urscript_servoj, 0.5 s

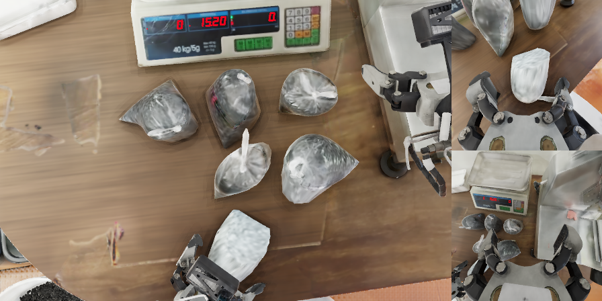R joints 27 -12 -23 -136 5 49 28, 454 -243 279, 81 11 -58, 14 -99 0, 119. L joints 86 -46 -17 -120 78 34 -12, 234 14 31, 70 -56 -45, -65 -75 -8, 118. Camera 231 19 875, 21 -3 -98, -12 -99 0
servoj([0.4767, -0.2033, -0.3987, -2.3702, 0.0822, 0.8551, 0.4900]) # right
rq_move(3) # right
servoj([1.4931, -0.8092, -0.2974, -2.0877, 1.3535, 0.5996, -0.2136]) # left
rq_move(6) # left

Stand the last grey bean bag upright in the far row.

rq_move(2) # right
servoj([1.4682, -0.8735, -0.2961, -2.0325, 1.3521, 0.5936, -0.2333]) # left
rq_move(119) # left
